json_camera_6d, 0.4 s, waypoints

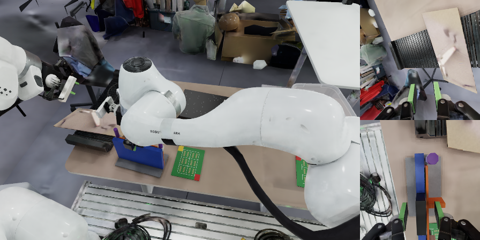R -156 77 798, -17 61 77, 27 -73 63, 49. L -374 -114 789, 25 15 96, -35 94 -6, 32. Camera 798, 0 -65 -76
{"right": {"position": [-0.156, 0.077, 0.798], "rotation": [-0.947, -0.319, 0.043, 0.273, -0.726, 0.631], "gripper": 0.049}, "left": {"position": [-0.374, -0.114, 0.789], "rotation": [0.904, 0.321, -0.284, -0.350, 0.935, -0.056], "gripper": 0.032}}

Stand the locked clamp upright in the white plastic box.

{"right": {"position": [-0.156, 0.075, 0.796], "rotation": [-0.946, -0.320, 0.050, 0.279, -0.726, 0.629], "gripper": 0.006}, "left": {"position": [-0.374, -0.114, 0.789], "rotation": [0.904, 0.320, -0.282, -0.349, 0.936, -0.057], "gripper": 0.032}}
